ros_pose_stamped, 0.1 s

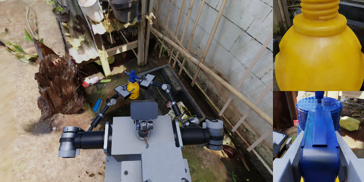R 639 2 338, 55 79 -26, 82 -57 0, 21. L 641 69 194, 68 -69 -24, -71 -71 0, 82. Camera -198 40 1450, 53 -2 -85, -4 -100 0
right_pose: {position: {x: 0.6395, y: 0.0020, z: 0.3382}, orientation: {x: -0.704, y: -0.368, z: -0.537, w: 0.284}}
right_gripper: {position: 0.0208}
left_pose: {position: {x: 0.6406, y: 0.0687, z: 0.1943}, orientation: {x: 0.729, y: -0.301, z: 0.567, w: 0.236}}
left_gripper: {position: 0.0820}

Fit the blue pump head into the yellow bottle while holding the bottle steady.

right_pose: {position: {x: 0.6385, y: 0.0027, z: 0.3243}, orientation: {x: -0.706, y: -0.367, z: -0.534, w: 0.285}}
right_gripper: {position: 0.0000}
left_pose: {position: {x: 0.6405, y: 0.0688, z: 0.1943}, orientation: {x: 0.729, y: -0.301, z: 0.567, w: 0.237}}
